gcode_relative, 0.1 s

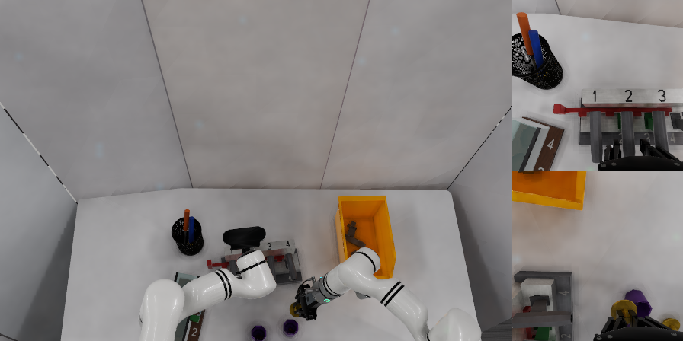R 339 -63 79, -5 34 -94, -99 -15 0, 13. L 425 53 100, 25 1 -97, 9 -100 1, 29. Camera 56 58 1359, 48 -2 -88, -3 -100 0

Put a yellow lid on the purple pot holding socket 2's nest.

T1 G91 G1 X-6.7 Y11.2 Z3.2 A-0.1 B-0.1 C1.8 S0.0
T2 G91 G1 X-1.9 Y0.7 Z8.4 A0.0 B0.0 C0.0 S30.0
